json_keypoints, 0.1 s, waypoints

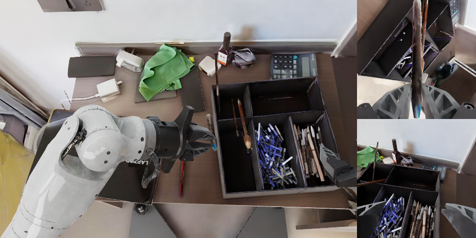R 356 -295 236, 77 24 -59, 29 -96 -1, 79. L 358 -22 234, 18 -77 -62, 69 -35 64, 10. Camera 170 -3 843, 37 8 -93, 4 -100 -7
{"right": {"points": [263.3, -324.3, 306.2, 341.7, -247.9, 236.5, 370.3, -342.4, 235.0]}, "left": {"points": [337.1, 70.0, 307.5, 368.5, -27.5, 243.3, 347.7, -16.8, 224.0]}}

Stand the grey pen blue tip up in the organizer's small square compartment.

{"left": {"points": [378.6, 54.2, 294.2, 402.9, -47.9, 235.2, 388.6, -42.1, 222.6]}}
